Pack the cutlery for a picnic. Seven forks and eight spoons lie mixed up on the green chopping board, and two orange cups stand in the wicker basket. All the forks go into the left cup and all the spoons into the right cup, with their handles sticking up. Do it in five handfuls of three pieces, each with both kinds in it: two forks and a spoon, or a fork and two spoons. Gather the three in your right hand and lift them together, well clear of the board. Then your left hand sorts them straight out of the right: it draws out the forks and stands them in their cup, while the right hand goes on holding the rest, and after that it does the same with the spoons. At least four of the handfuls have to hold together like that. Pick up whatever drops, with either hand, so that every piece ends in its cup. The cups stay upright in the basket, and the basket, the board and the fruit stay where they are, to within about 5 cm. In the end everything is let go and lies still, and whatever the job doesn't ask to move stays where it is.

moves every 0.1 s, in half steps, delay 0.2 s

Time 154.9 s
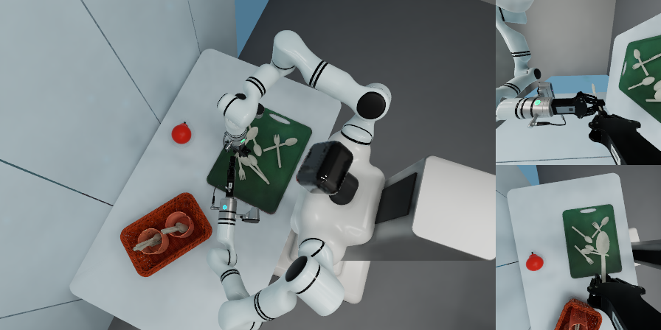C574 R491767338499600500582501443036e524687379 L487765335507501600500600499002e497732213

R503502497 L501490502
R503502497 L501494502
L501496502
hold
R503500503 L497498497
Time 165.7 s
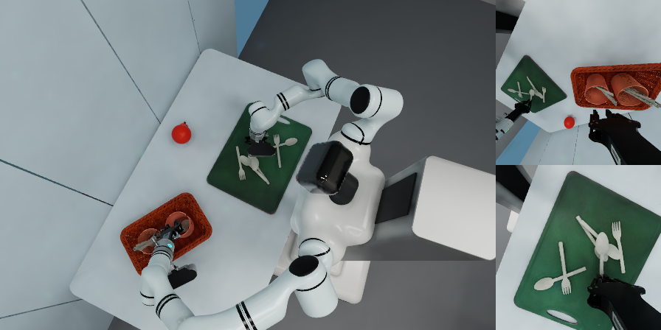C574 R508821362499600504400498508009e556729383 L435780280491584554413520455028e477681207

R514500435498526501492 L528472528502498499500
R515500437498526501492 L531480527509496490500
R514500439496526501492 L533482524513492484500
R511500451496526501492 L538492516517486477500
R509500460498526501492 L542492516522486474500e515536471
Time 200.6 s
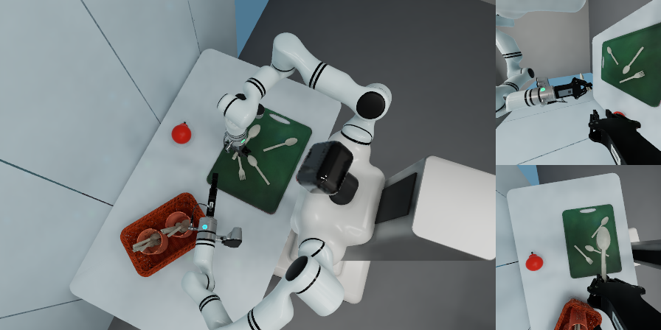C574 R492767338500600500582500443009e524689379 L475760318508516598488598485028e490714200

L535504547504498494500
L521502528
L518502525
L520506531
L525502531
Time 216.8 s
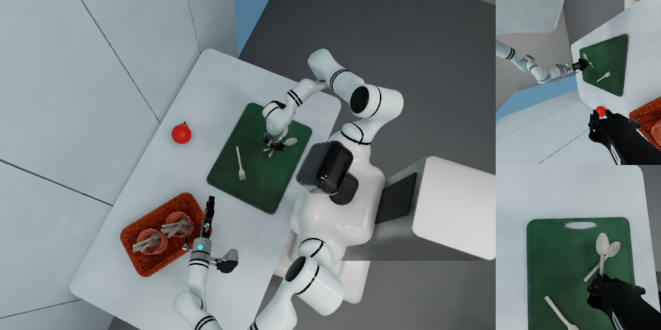C574 R527822362506600502582496443009e561724391 L470767298507537593472590466028e493703191

R499498498501534502492 L512496504508496493500
R502500499502520499492 L506500500503496497500
R502500499503544501492 L506498500502496495500
R500500500505578502492 L507496502506496493500
R504500499504564500492 L507498502506496493500
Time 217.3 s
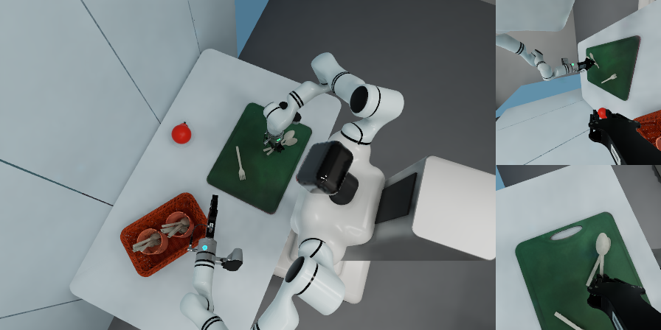C574 R527821362506600502556499417009e564727389 L472766299506533594478593469028e496706191

R502500495500524500492
hold
hold
hold
hold
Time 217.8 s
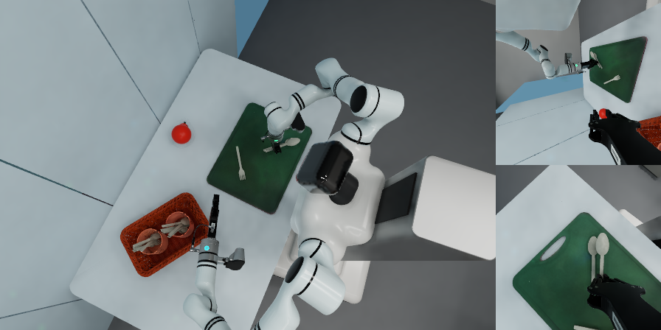C574 R528822361506600502532500405009e568730387 L473766299505530595481594472028e497707190

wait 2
R498504505499502503492
R497508510498502505492
R497516514499500509492
R496518517497500510492
R500512511498502505492
R502512512499504503492
R500516506
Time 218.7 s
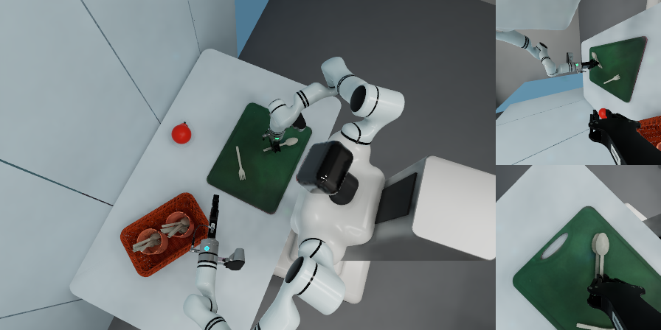C574 R527824364500600500532500405009e572730388 L473766299505530595481594472028e497707190

R502514506
R501508502
R502508499
R502506499501500502514
R502504499501500502509
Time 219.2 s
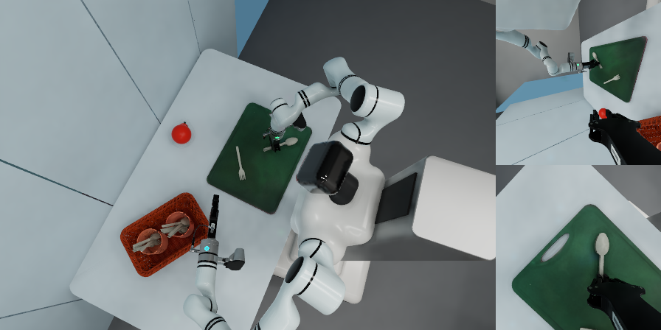C574 R526827365499600499531500405009e573730388 L473766299505530595481594472028e497707190

R501502497500500500505
hold
hold
hold
R500502500502500495500
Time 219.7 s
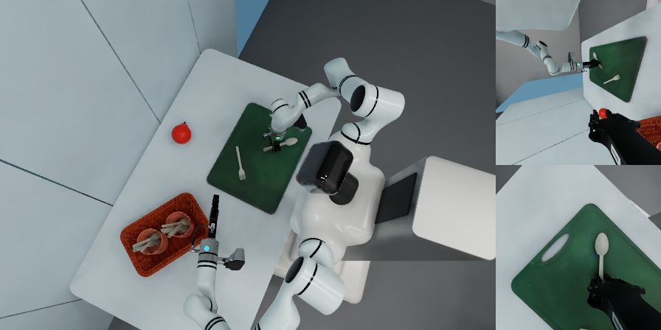C574 R527827365498600500531500405017e573730387 L473766299505530595481594472028e497707190

R498504501503500490500
R495506498502498489500
R497506499504498488500
R497502497502500495494
R497500497501500497494
hold
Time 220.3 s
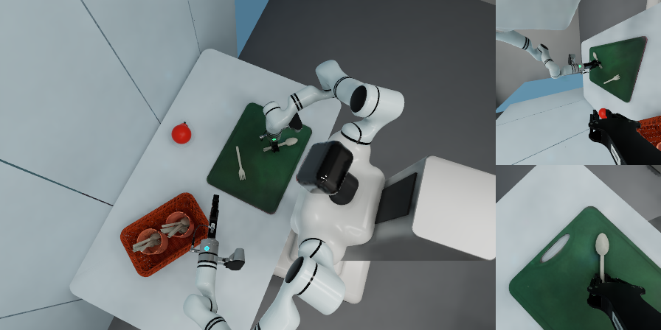C574 R526829365506600502531500405015e567731386 L473766299505530595481594472028e497707190

hold
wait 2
R502502499
R500504500
R500504500500500500488
R500502500500500500489
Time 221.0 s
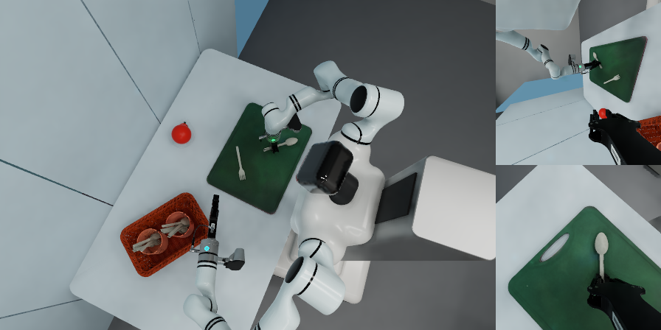C574 R526829364507600502531500405011e566731385 L473766299505530595481594472028e497707190

R500500500500500500492
R500500500500500500492
R500500500500500500492
R500500500
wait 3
R500492500
R500482500
R491468499499504503492
R484462497501510502492
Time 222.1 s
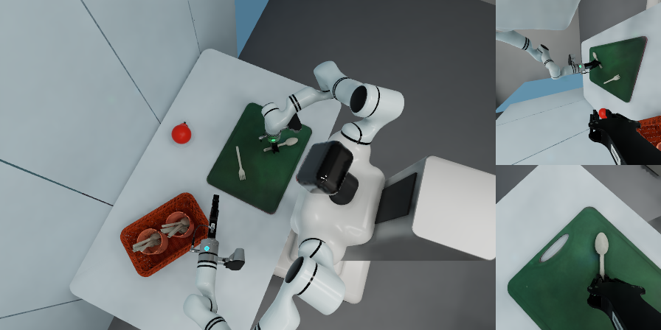C574 R527828364507600502531500405009e565731385 L473766299505530595481594472028e497707190

R471472492501520502492
R459482481499526503492
R452492475498532501492
R447498473500534500492
R445500472500534500492
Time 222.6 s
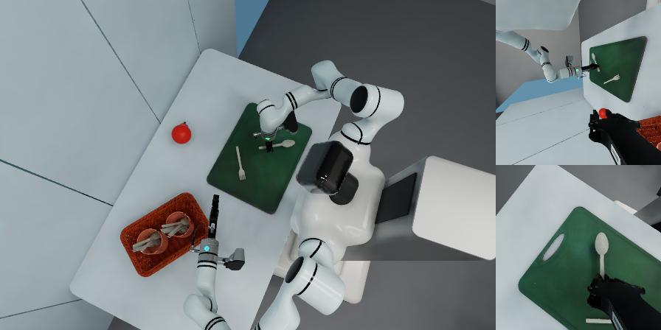C574 R519822362506600501510500401009e561731383 L473766299505530595481594472028e497707190

R444498470498534501492
R446498471499536503492
R447500473499536503492
R445500472498534501492
R445498472500534500492
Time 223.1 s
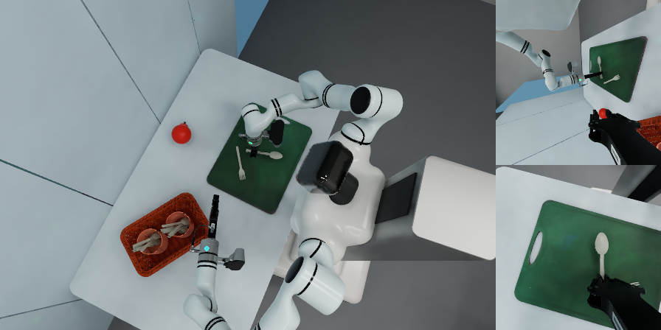C574 R505822355505600498476500403009e550732376 L473766299505530595481594472028e497707190

R465498481501520502492
R470498483499518503492
R467500487500528500492
R471498485501520502492e473486491
R475498486499522503492e482486496
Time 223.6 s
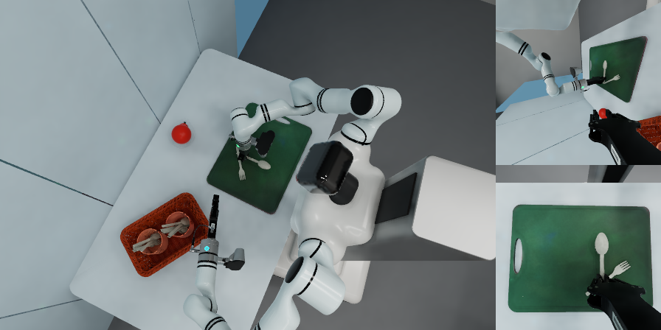C574 R495822351505600497451499413009e543731370 L473766299505530595481594472028e497707190

R476496494499530503492
R482498496500520500492
R486500492500520500492
R485498493501528502492
R489498493501520502492
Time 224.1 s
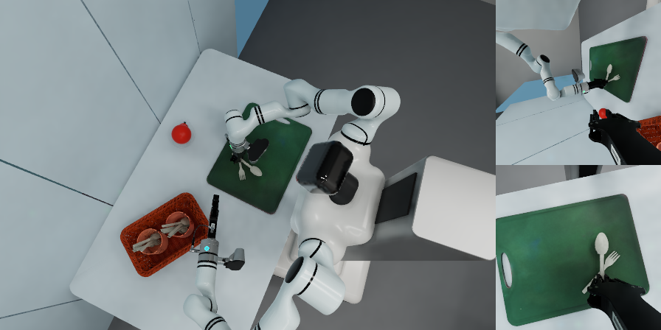C574 R491822349503600496433499425009e539729367 L473766299505530595481594472028e497707190

R489498493498520501492
R486500492498526501492e490490502
R488500496501520502492e489488506
R489496500501512502492
R490496502500512500492
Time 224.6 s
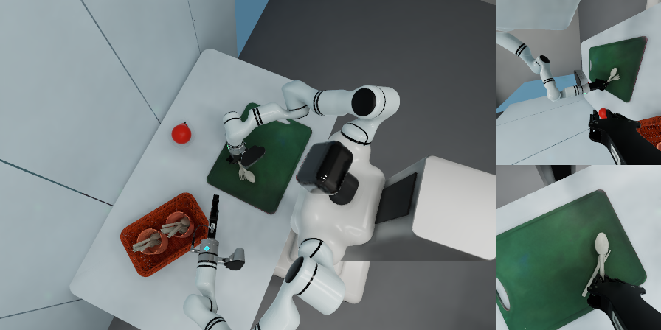C574 R488822347501600495419498441009e538729366 L473766299505530595481594472028e497707190

R494498500499554498492
R497498499501596497492
R501500497501556497492
R502500495499508498492
R499500498
